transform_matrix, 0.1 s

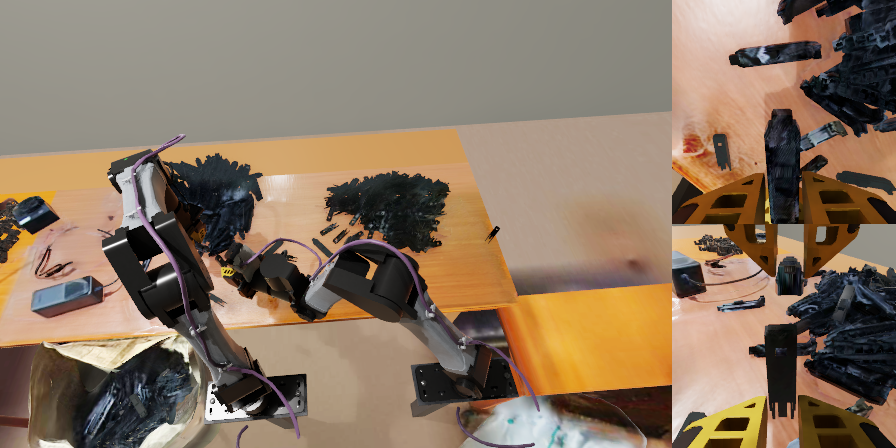R 281 288 62, 47 87 -17, 88 -47 2, 11. L 322 355 114, -4 -7 -100, 87 -50 0, 14. Camera -117 47 826, 54 -3 -84, -7 -100 -2
right matrix: 0.059 0.882 0.467 0.281 0.156 -0.470 0.869 0.288 0.986 0.022 -0.166 0.062; gripper: 0.011
left matrix: 0.500 0.865 -0.037 0.322 0.862 -0.502 -0.070 0.355 -0.080 0.003 -0.997 0.114; gripper: 0.014

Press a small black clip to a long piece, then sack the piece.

right matrix: 0.035 0.877 0.480 0.283 0.071 -0.481 0.874 0.292 0.997 0.003 -0.079 0.077; gripper: 0.000
left matrix: 0.488 0.872 -0.047 0.320 0.869 -0.490 -0.071 0.355 -0.085 -0.006 -0.996 0.112; gripper: 0.000
